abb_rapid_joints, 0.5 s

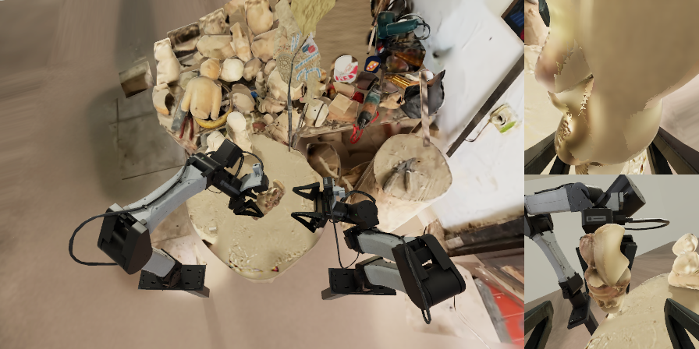R joints 22 73 9 80 -58 34, 187 -79 230, 15 98 14, 93 -9 -36, 97. L joints -34 88 69 -54 51 43, 185 27 201, -28 -75 -61, -94 8 34, 62. Camera -123 21 995, 46 0 -89, 2 -100 1
T_ROB_R: MoveAbsJ [22.4,73.3,8.7,79.8,-58.0,34.1], vmax, fine, tool0;
T_ROB_R: g_MoveTo 97.1;
T_ROB_L: MoveAbsJ [-34.4,87.5,68.9,-54.3,50.7,43.2], vmax, fine, tool0;
T_ROB_L: g_MoveTo 62.4;

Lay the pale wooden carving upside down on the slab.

T_ROB_R: MoveAbsJ [20.4,73.2,7.9,80.2,-61.0,35.3], vmax, fine, tool0;
T_ROB_R: g_MoveTo 97.8;
T_ROB_L: MoveAbsJ [-37.3,92.5,73.4,-59.3,25.2,43.9], vmax, fine, tool0;
T_ROB_L: g_MoveTo 50.9;
